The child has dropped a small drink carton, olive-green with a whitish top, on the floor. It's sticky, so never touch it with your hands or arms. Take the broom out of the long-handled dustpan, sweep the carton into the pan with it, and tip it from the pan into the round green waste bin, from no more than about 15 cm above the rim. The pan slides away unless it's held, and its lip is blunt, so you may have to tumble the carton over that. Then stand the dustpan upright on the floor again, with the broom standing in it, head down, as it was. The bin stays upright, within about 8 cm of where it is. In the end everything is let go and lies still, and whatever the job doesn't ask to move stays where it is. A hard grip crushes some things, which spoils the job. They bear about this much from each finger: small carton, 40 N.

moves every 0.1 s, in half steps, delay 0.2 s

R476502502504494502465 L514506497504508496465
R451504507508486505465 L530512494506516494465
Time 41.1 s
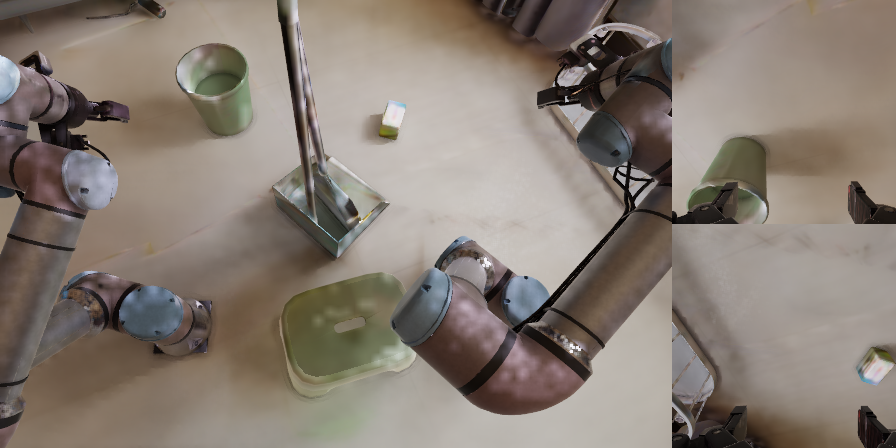C567 R621666391500586552400502498088 L380671383497587549400499495087

R407508512515474509465 L557522490513530489465
R371512517521464513490 L579530485517542483490
R336516521527454516482 L600536481521552479473
R312518523531448518500 L612540478526560476488
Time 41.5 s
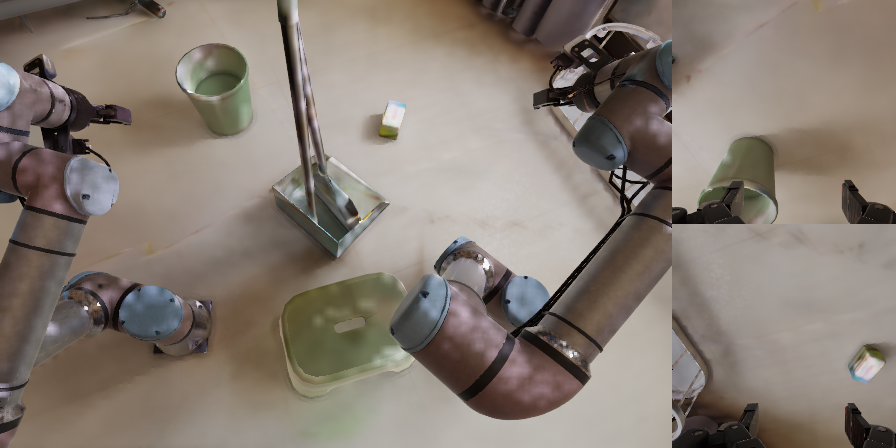C567 R616667392496584554400500493064 L383672382502586551400501501071

R298518522533444520500 L620544474528564474500
R290518522533442520500 L624546472528566474500
R289518514533442522500 L624546472530566474500
R287518508533442522500 L624546470530566474500
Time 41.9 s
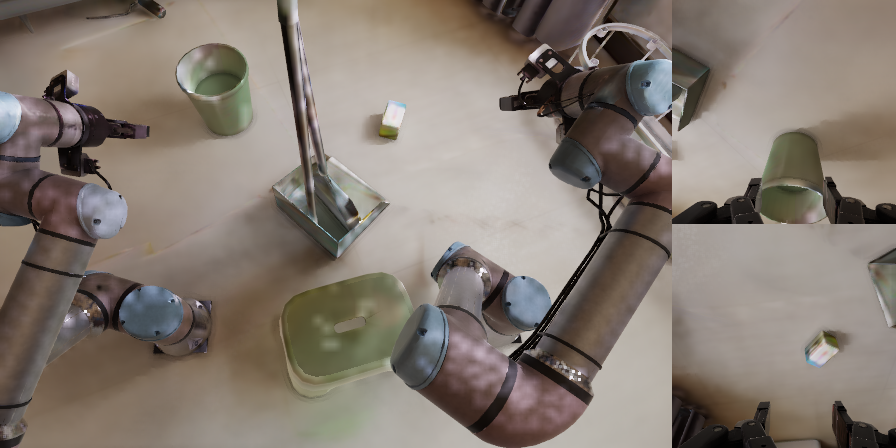C567 R595669395478576561404495472053 L396677380522580556404510524052

R288518494535440522500 L624546470530566472500
R291518484535440522500 L624546470530568472500
R294520470535440522500 L624544468530568472500
R296520458535440522500 L624546468528568474500
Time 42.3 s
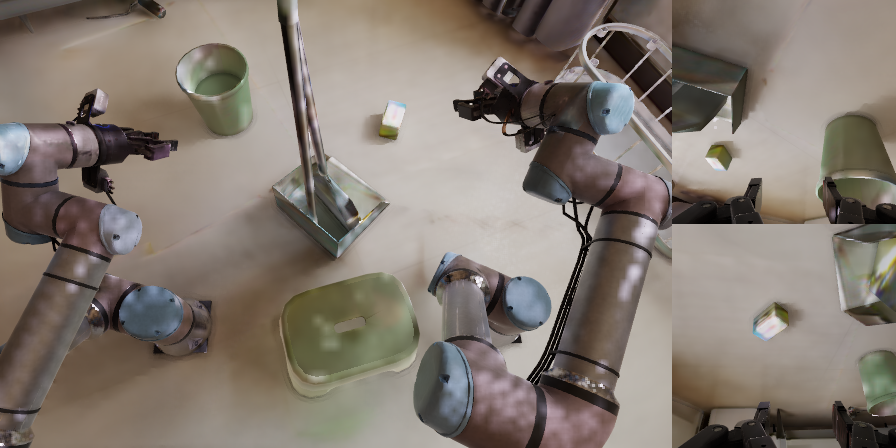C567 R570671396457564563414493449053 L411683377546569555416516551052

R300520440535440522500 L624546468528568474500
R303520424533440522500 L624546468528566474500
R306520409533440522500 L623546466528566472500
R309520397533440522500 L623548466530566472500
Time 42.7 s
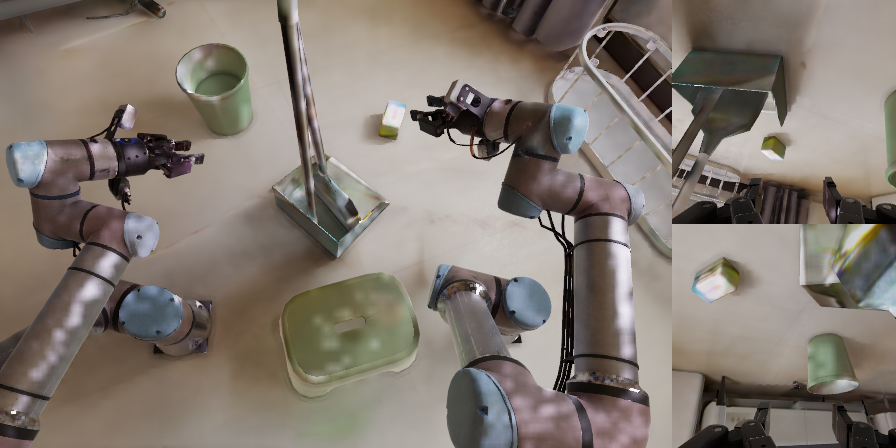C567 R545673392436550558431495428053 L426688374568556546435517575052

R319518393533444520500 L623548464530568472500
R327518394531446520500 L623548464530568472500
R354516406527454516500 L623548464528568474500
R377514419521460513500 L621548462528568474500
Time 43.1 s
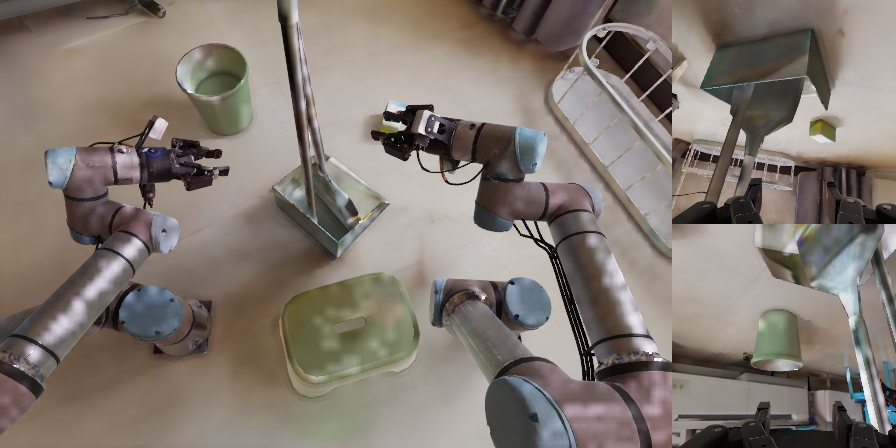C567 R522675382419537546450501413053 L441694370585543531460513591052

R416510442515472509500 L625550462528566474500
R446508462510482507500 L629550463528564474500
R471504478504490504500 L624546470521550479500
R487502489 L620538476515536485500
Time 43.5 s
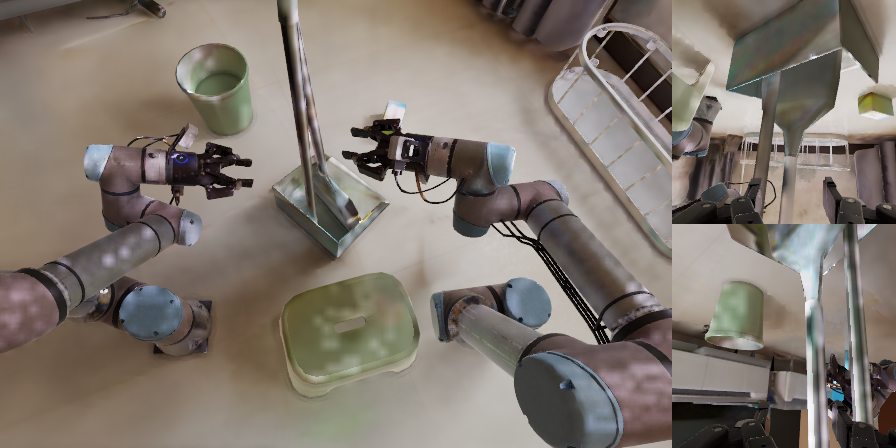C567 R507677372410528535466507406053 L456699366595530510489504599052

R494502496 L587528484509522491500
L559518490504512494500
L532510494502506498500
L516504497
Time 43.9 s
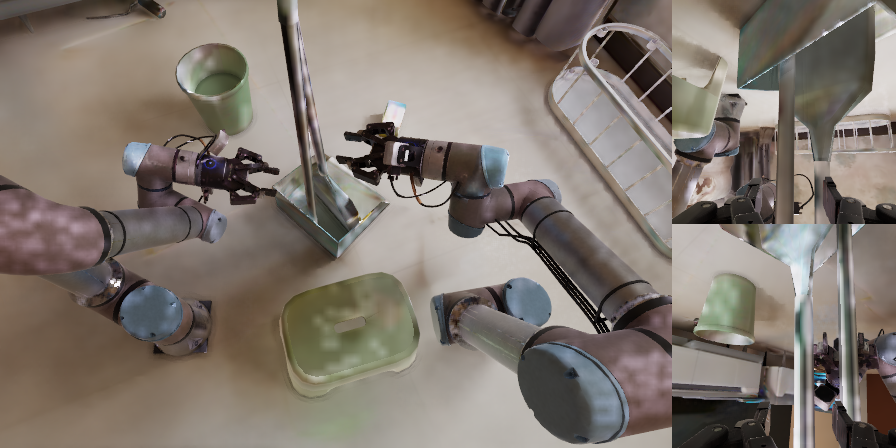C567 R504677370409526532468508405053 L470704363597523495506497600052

L508502501
L504500500
hold
hold
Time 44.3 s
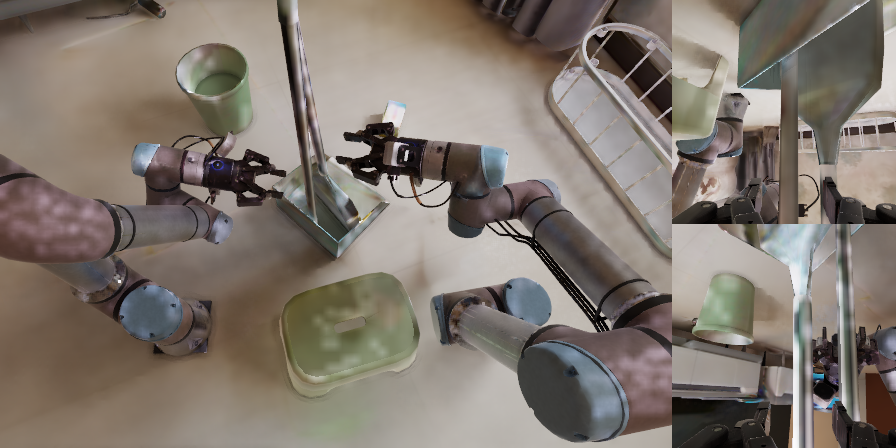C567 R504677370409526532469508405053 L473705363597523493508497600052

hold
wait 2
R482504501502502500490 L520500497500500498490
R462508503502502500490 L538502495500500498490
R443512506502502500490 L561504494500500498490
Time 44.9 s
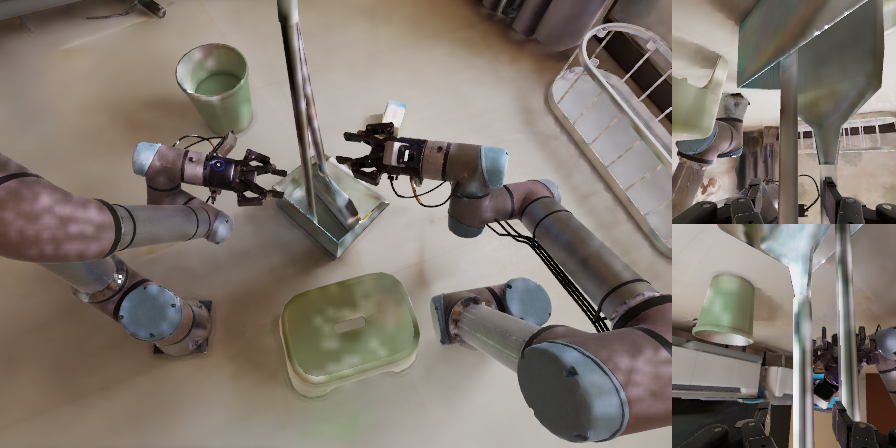C567 R504678370409526532469507405053 L473705363597523493508497600052

R429514509 L575506491
R429516513 L577510491500502500495
R429516515 L577512493
R435516518 L571512493
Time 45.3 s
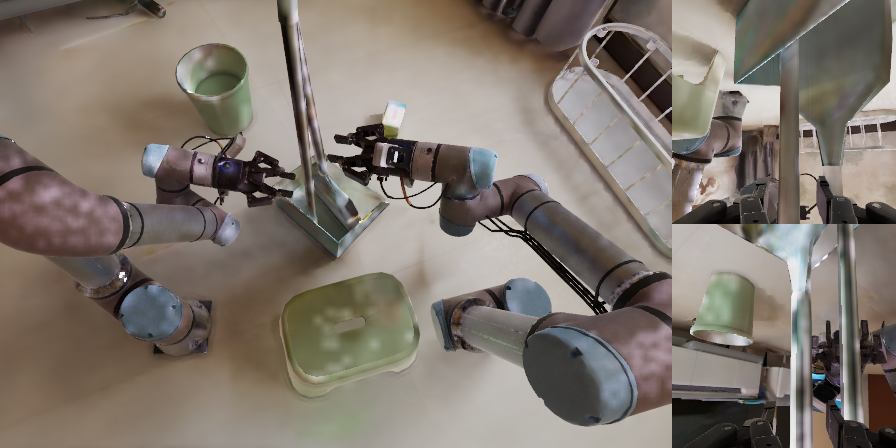C567 R499679371409526533468508406043 L479706362597522493508496600042

R439516520 L567514495
R453512515500500500460 L550510495500500500460
R467508510500500500460 L534508496500500500460
R480504507500500500460 L520504497500500500460
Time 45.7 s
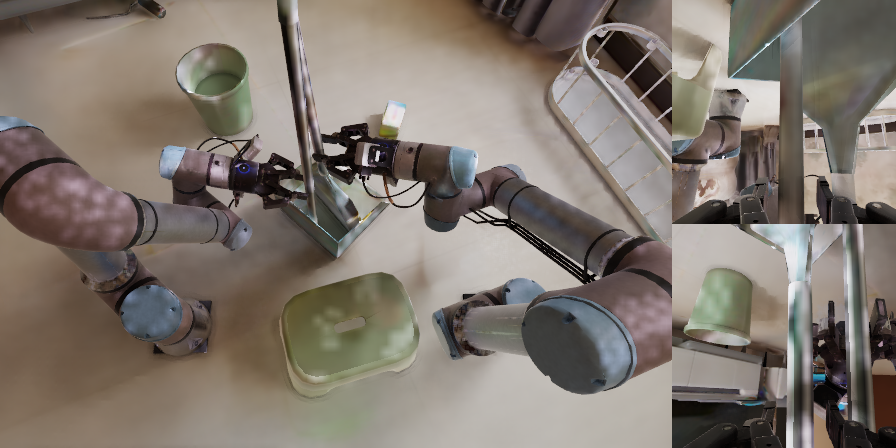C567 R491681373409526533468508406043 L488707361597523492509496600042

R490500503500500500460 L510502499
R494500502500500500474 L506502498500500500466
R496500500500500500478 L502502500500500500476
R500480506500500500478 L502502500500500500476
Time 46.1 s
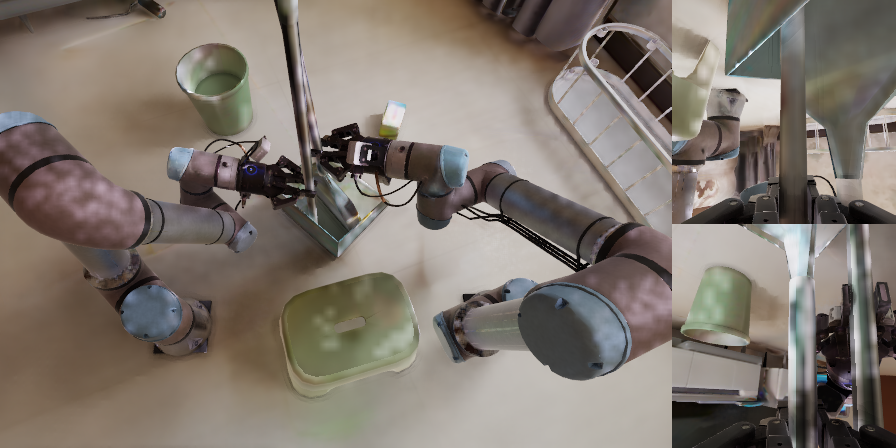C567 R488682374409526533468508406023 L491707361597523493509496600023

R503460512500500500477 L500502500500500500476
R516430529
R527406544
R554398568500496502490
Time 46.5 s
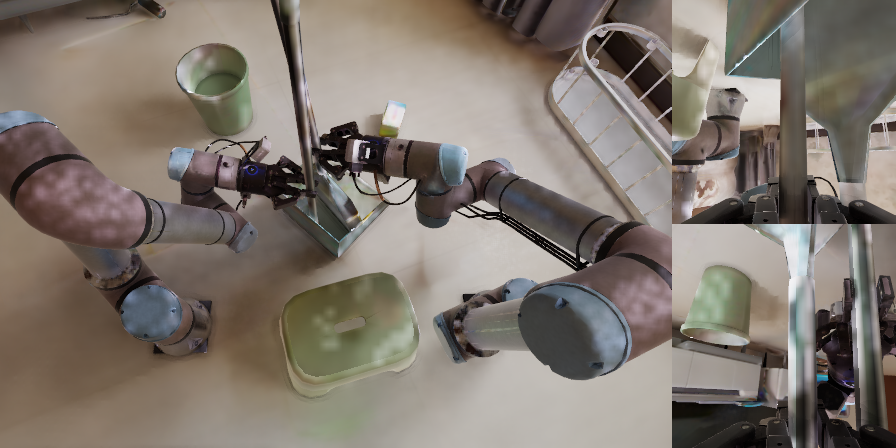C567 R487680375409526533468508406023 L491707361597522493509496600023

R574396587500492502490
R590406598500490502490
R595414603502490502490
R588428590502490500490
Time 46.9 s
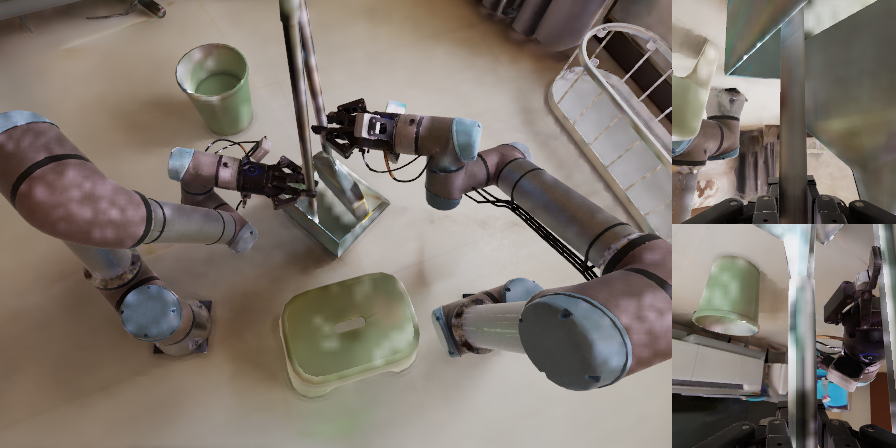C567 R492669382409526532469507405023 L491707361597522493509496600023

R577440577502492500490
R555458552
R536472531
R521484515
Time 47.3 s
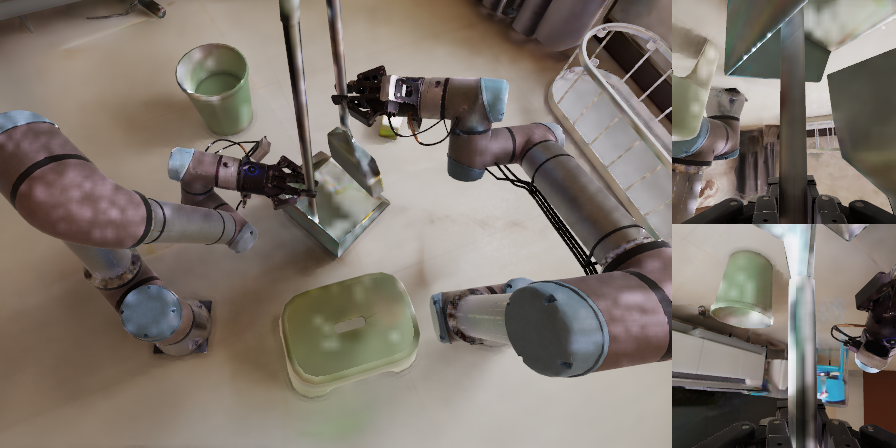C567 R502661394408526528473508404023 L491707361597522493509496600023

R512490507
R506494502
R504496500
R504496498
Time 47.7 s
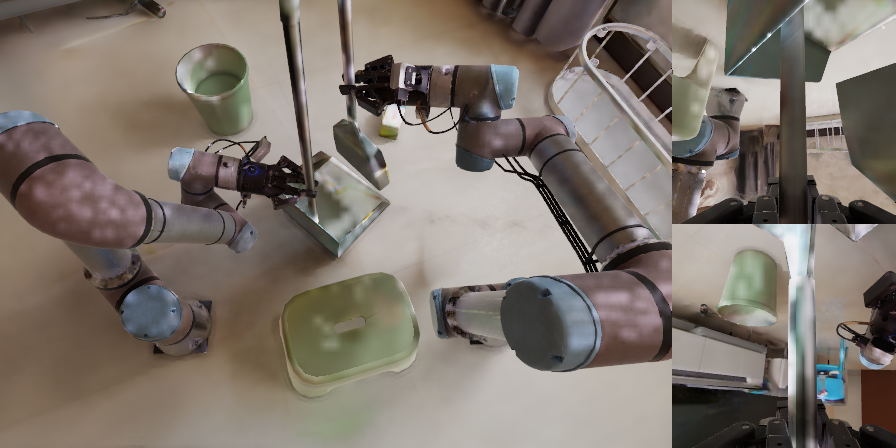C567 R505659397407526527474508404023 L491707361597522493509496600023

hold
hold
hold
hold
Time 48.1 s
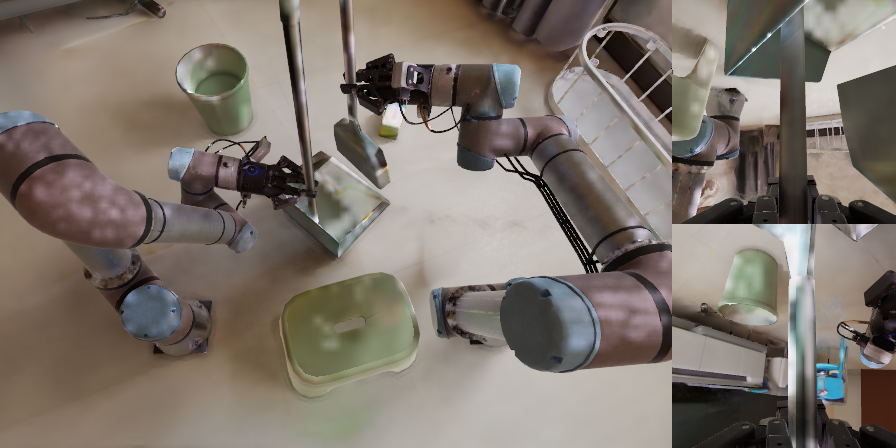C567 R506658397407526527474508404023 L491707361597522493509496600023

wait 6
R514500523500506500490
R531500544500514500490
R562500584500526500490 L489488509
R590498616500536500490 L479474517
R614498644500544500490 L455474539
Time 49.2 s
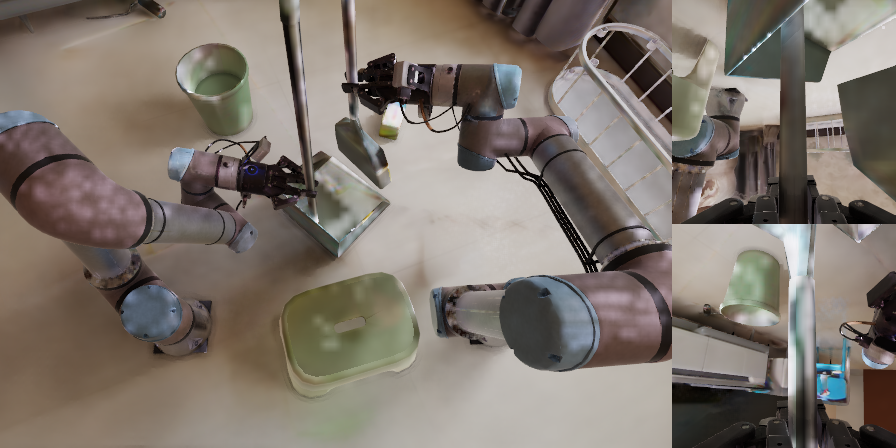C567 R507658398408526529472508404023 L491707361597522493509496600023

R629498663500550500490 L434474558
R640498674500552502490 L417482573
R646498680500554502490 L406488582
R648496681500556500490 L406496580
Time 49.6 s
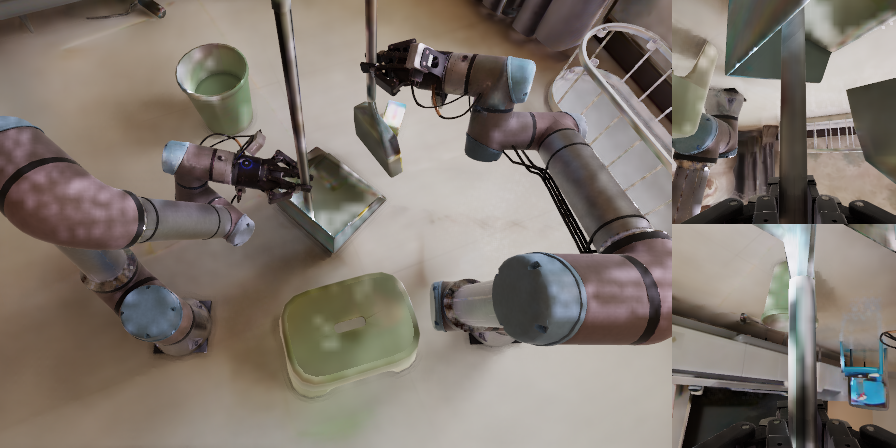C567 R519658414414526544456508411023 L487706365597523492509497600023

R650496681502556500490 L411502576
R652496681502556500490 L432514555
R654496681502556500490 L453522537
R649512673500554500490 L472520522
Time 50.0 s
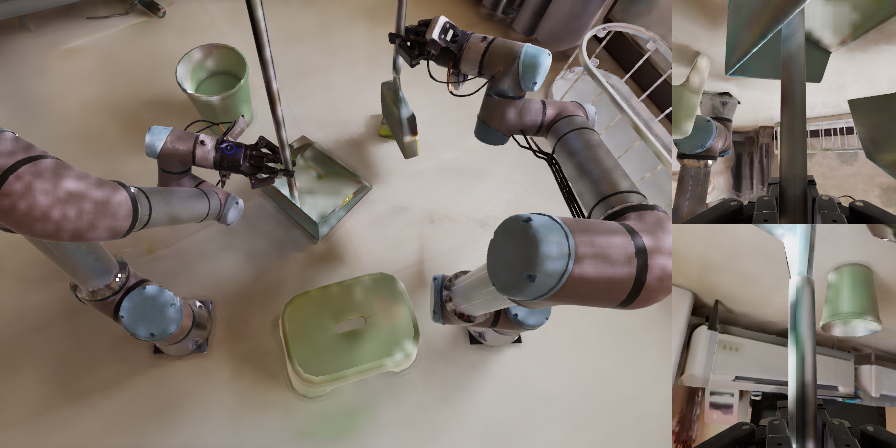C567 R537659436427526563437507423023 L476705375597523493509496600023

R641528666500552500490 L485514511
R606566627500540500490 L492508505
R570600591500528500490 L496502502
R512604555502516500490
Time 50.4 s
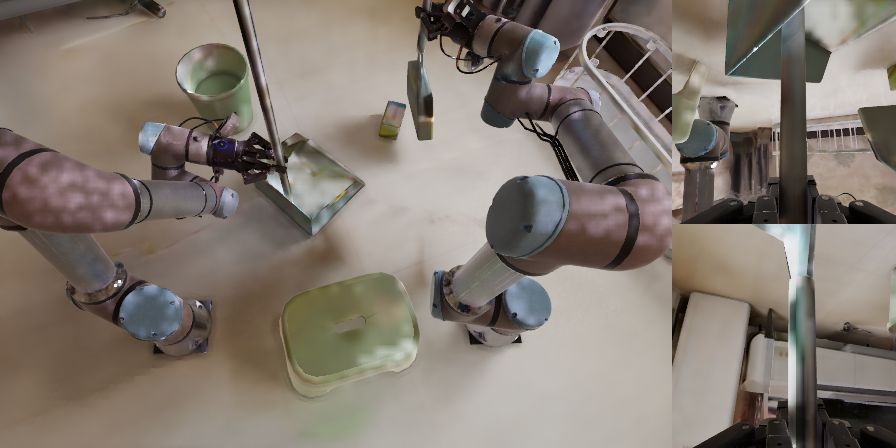C567 R554660457442526578421508439023 L472708378597523492509496600023

R462600529502510500490
R415572510500502500490
R384544502
R374522491500486500490
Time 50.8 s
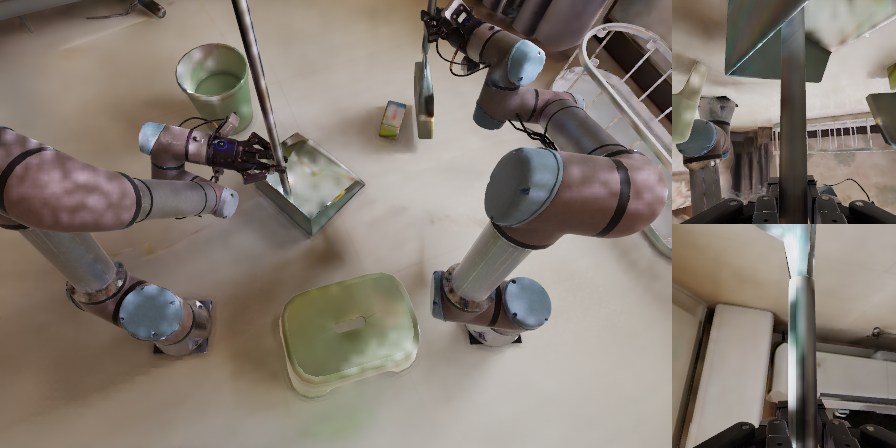C567 R558672466450526583416508446023 L472708378597522492509496600023

R375510483500474500490
R385502476500462500490
R394500471500454500490
R402498463500450500490
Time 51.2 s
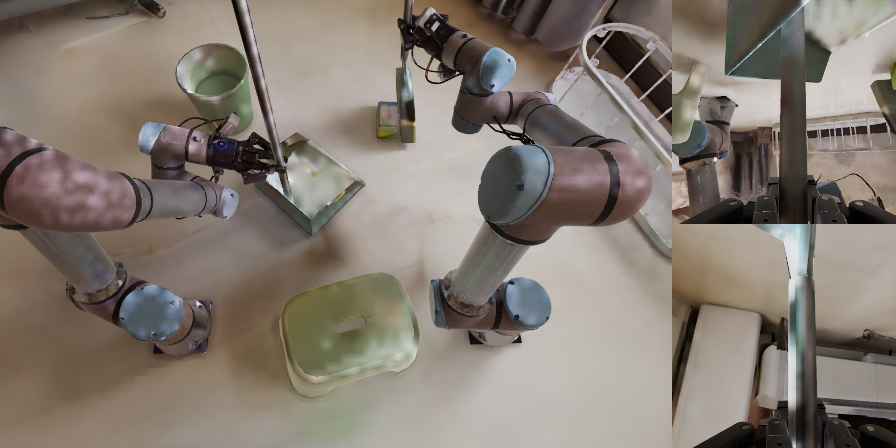C567 R544676465446526580418508443023 L472708378597522492509496600023

R409498460500448500490
R413496454500448500490
R415496450500446500490
R418496444502446500490
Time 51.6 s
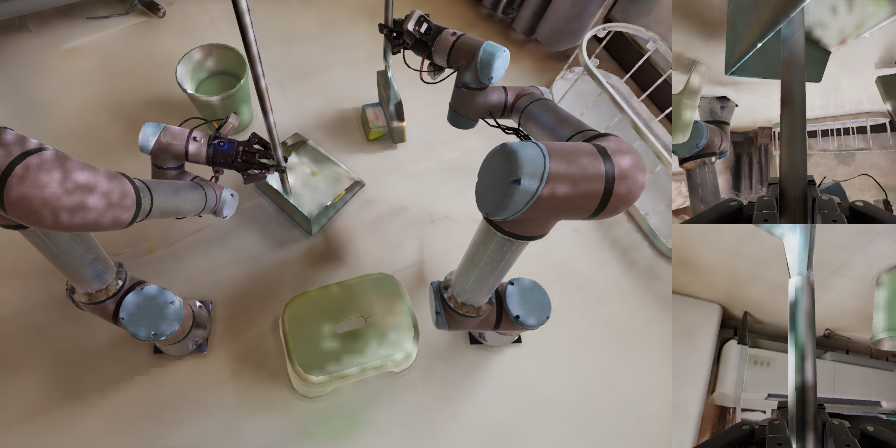C567 R531676461431526568431508428023 L472708378597522492509496600023

R422496441502446502490
R426496435502448502490
R429496431500448502490
R433496427500448500490
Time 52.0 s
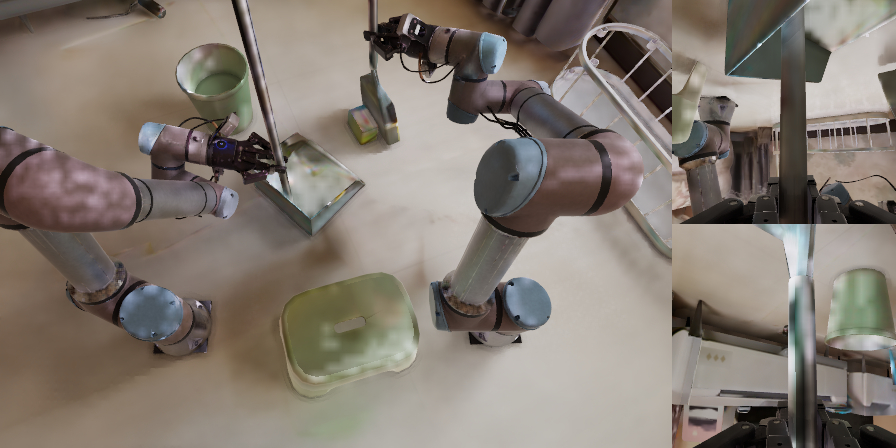C567 R521676454418526551449508414023 L472708378597522492509496600023

R437496424500448500490
R432492413500456500490
R424488405502464502490
R424476409502476502490
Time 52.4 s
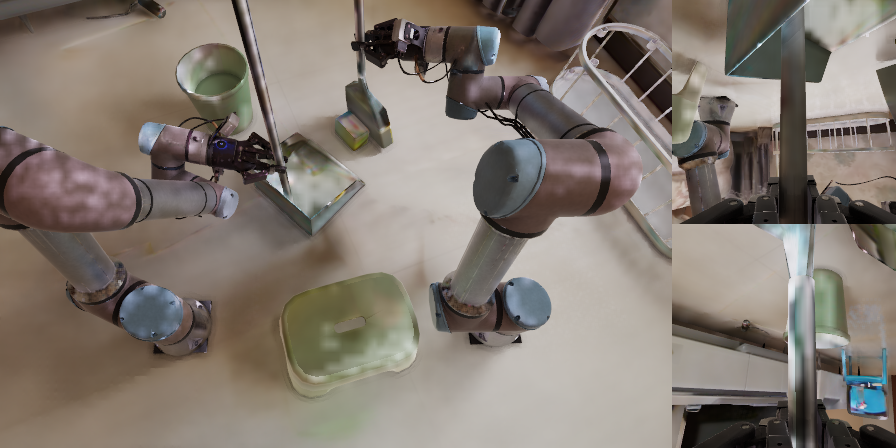C567 R513677446409526532469507405023 L472708378597522492509496600023

R428466413502484502490
R435454423500492500490
R443442432
R446438436
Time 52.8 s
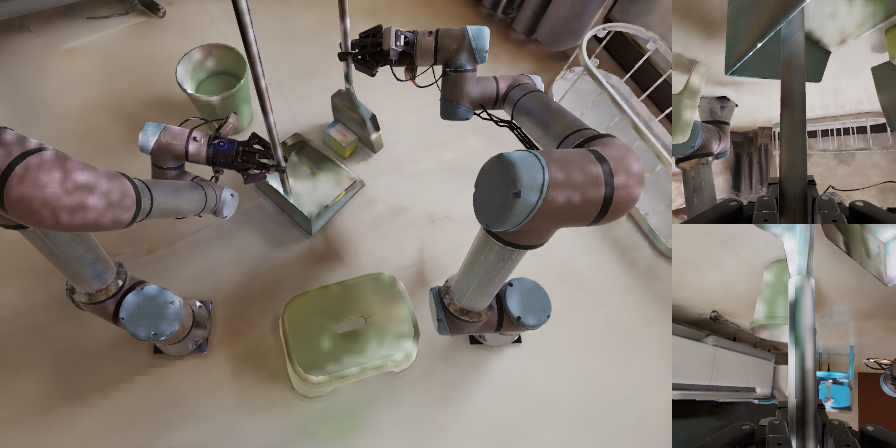C567 R504674435406526521480508402023 L472708378597522492509496600023

R448438438
R446444436
R442452436
R442464434
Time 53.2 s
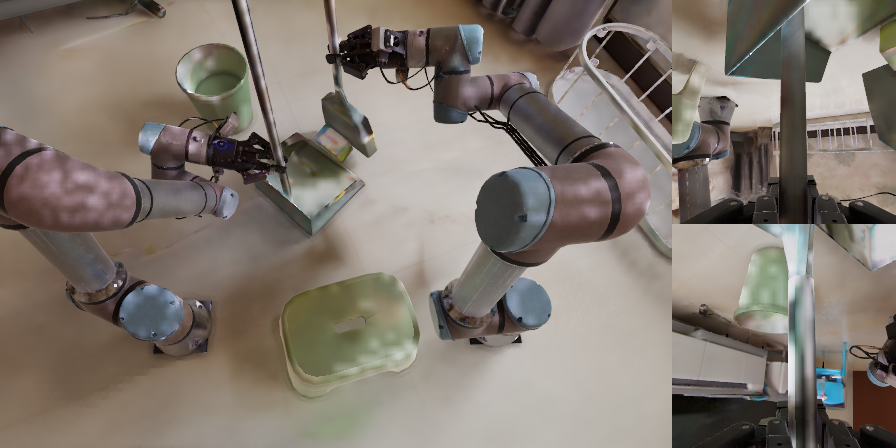C567 R497668427406526520481507402023 L472708378597522492509496600023

R442474434
R455484449
R470488464
R483492479
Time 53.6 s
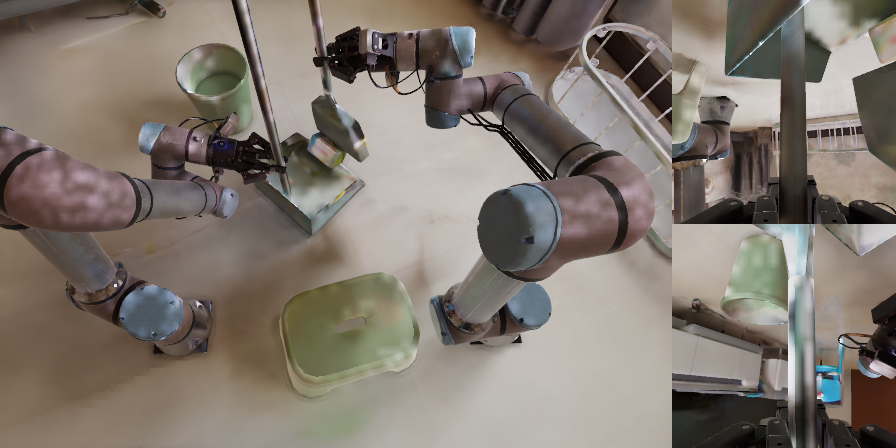C567 R490663420406526520481507402023 L472708378597522492509496600023

R493494489
R496496494
R498496498
R500498498
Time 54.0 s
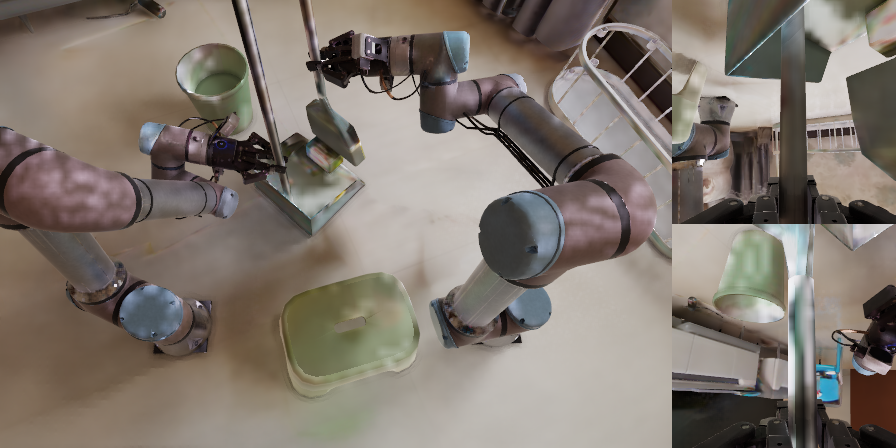C567 R487663416406526520481507402023 L472708378597522492509496600023

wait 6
R517498519
R532498536
R552504560
R569508579
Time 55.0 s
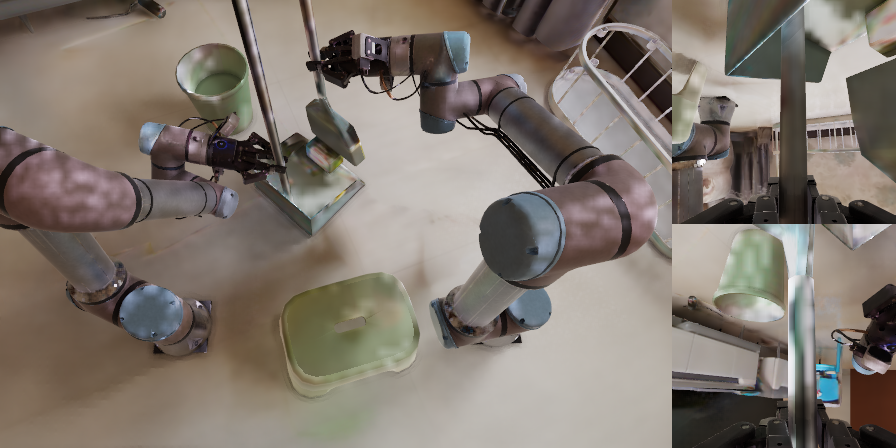C567 R488662417406526520481508402023 L472708378597522492509496600023

R561544572
R550576558
R524598528
R502612502
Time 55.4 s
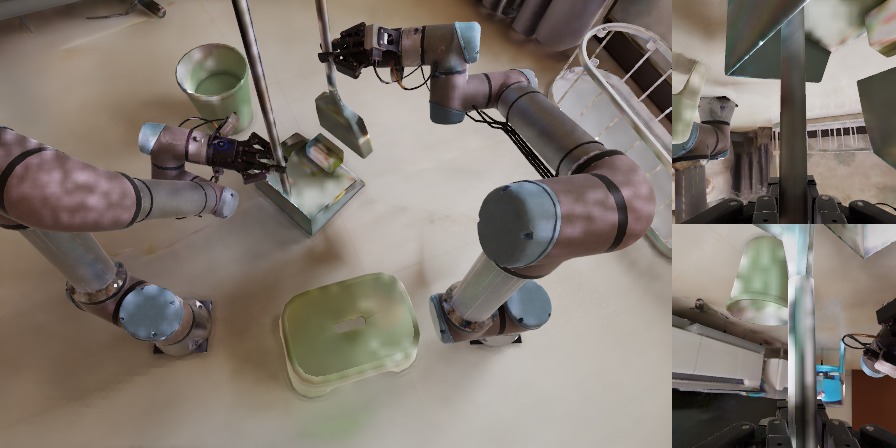C567 R495664424406526520481508402023 L472708378597522492509496600023

R474590470
R452564447
R437540430
R427522421
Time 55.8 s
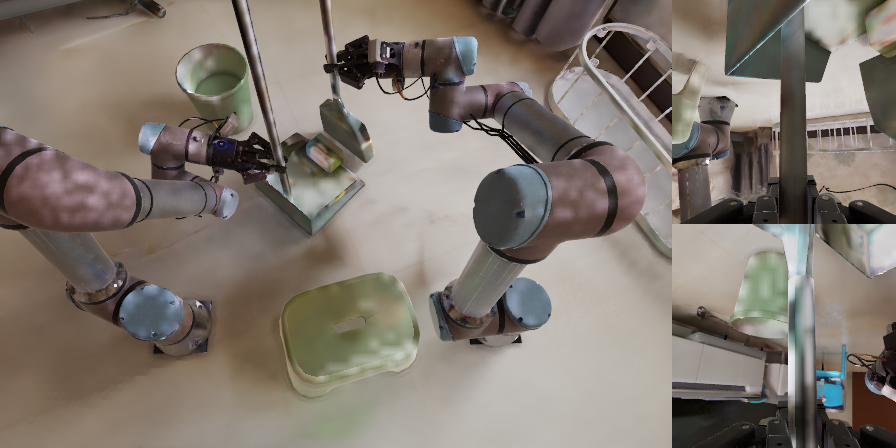C567 R496675426406526520481508402023 L472708378597522492509496600023

R429512421
R431506425
R457480453
R483456481
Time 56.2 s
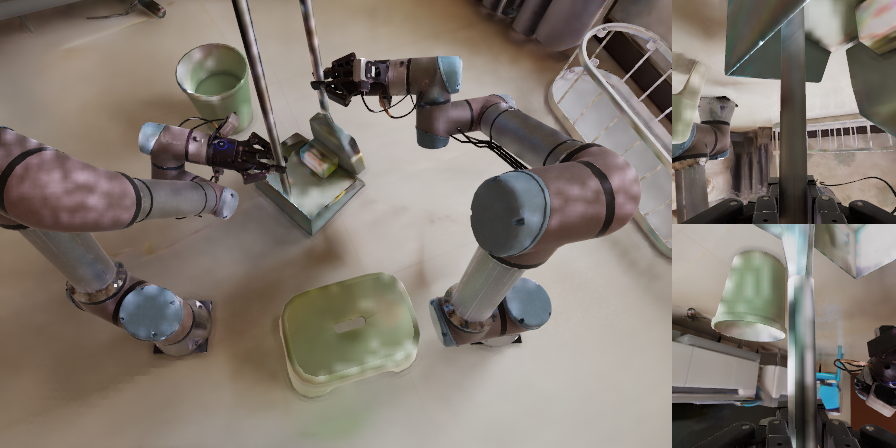C567 R488679417406526520481508402023 L472708378597522492509496600023

R513418513
R533384538
R565360553502504502490 L498474502
R586346560502510502490 L496448502
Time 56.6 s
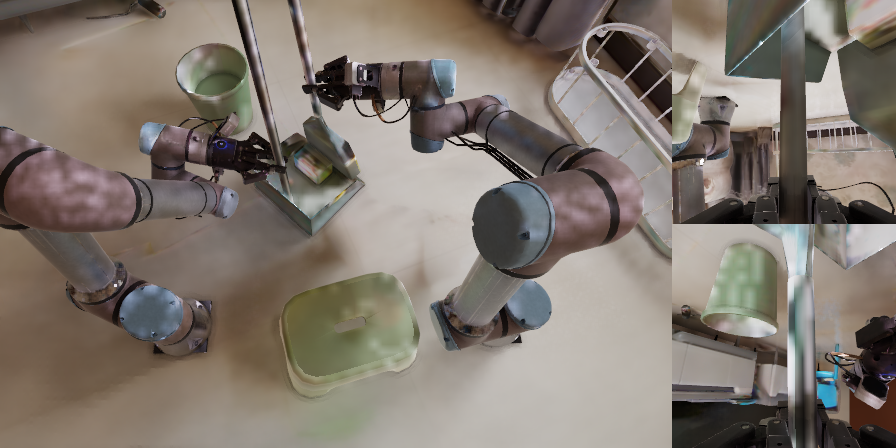C567 R485675413406526520481507402023 L472708378597522492509496600023

R625364551502522502490 L492404503500496500490
R656384541500536500490 L488364505500494500490
R675418526500546500490 L473334510500486500490
R683446515500552500490 L461312515500478500490
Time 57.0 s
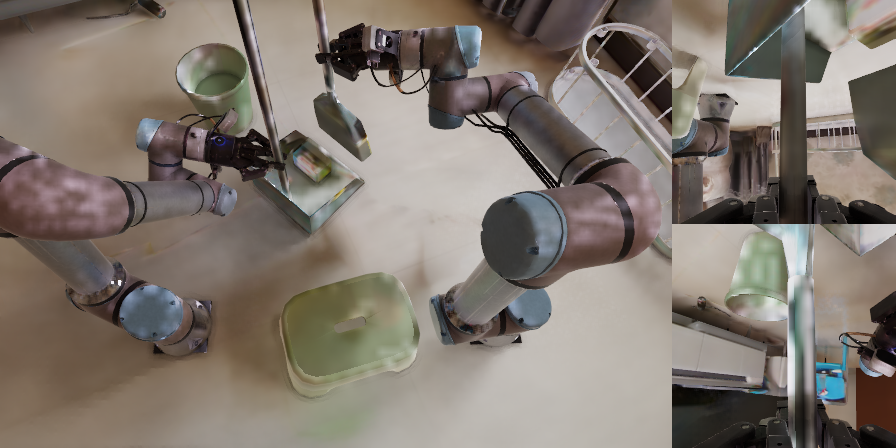C567 R495658420406525524477508403023 L472703378597523493508497600023

R664470507498548500490 L448296521498472500490
R642482504500542500490 L440288526498466500490
R598490501500530500490 L430284529498462500490
R562494500500520500490 L424284533498460500490
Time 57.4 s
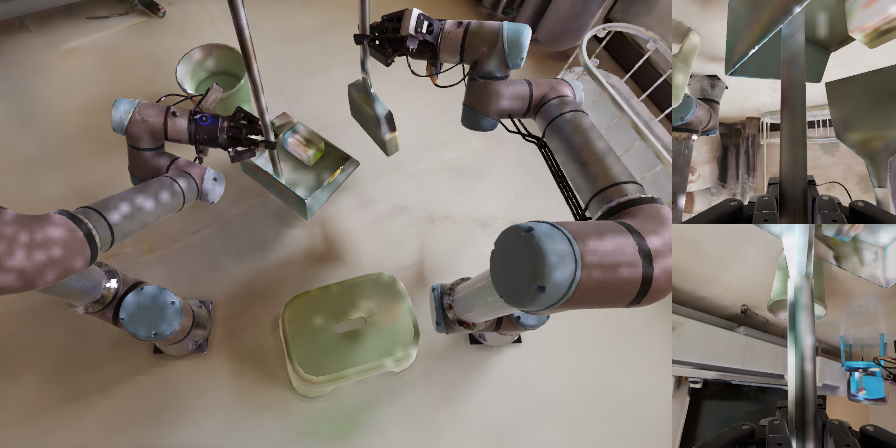C567 R516650423413525542459508409023 L468682381597523500500497600023

R534498500500510500490 L409292540498452500490
R516500501 L399300545496446502490
R508500501 L384338554496438502490
L371372563496432502490
